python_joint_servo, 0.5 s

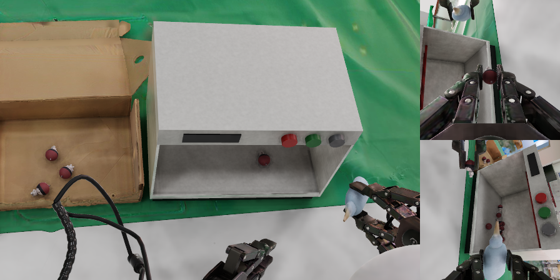R joints 3 28 -90 89 116 -30 -89, 375 -176 125, 75 48 -44, 50 1 86, 37. L joints -25 -44 155 -99 -84 -18 45, 298 -20 115, 63 -64 -44, -52 7 -85, 19. Camera -3 193 886, 53 -17 -83, -8 -99 14
right.servo_j([0.047, 0.495, -1.568, 1.555, 2.033, -0.523, -1.545])
right.gripper.move(0.037)
left.servo_j([-0.444, -0.761, 2.701, -1.721, -1.468, -0.315, 0.777])
left.gripper.move(0.019)

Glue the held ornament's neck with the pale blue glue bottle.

right.servo_j([0.095, 0.520, -1.581, 1.480, 2.140, -0.461, -1.265])
right.gripper.move(0.008)
left.servo_j([-0.460, -0.742, 2.654, -1.708, -1.500, -0.260, 0.745])
left.gripper.move(0.006)
